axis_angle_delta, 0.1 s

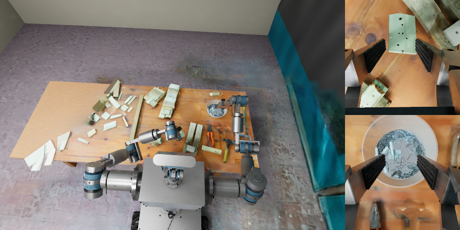R 693 -354 101, 41 1 -91, 4 -100 0, 56. L 428 -17 82, 23 -15 -96, -78 -62 -9, 53. Camera -159 -1 1385, 51 2 -86, 6 -100 1

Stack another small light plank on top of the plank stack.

right position: -0.2 -0.1 -0.5; rotation: 0.08 0.58 0.81 0.7; gripper: 5.7
left position: -0.4 4.2 1.3; rotation: 0.00 -0.21 0.98 13.8; gripper: 1.1
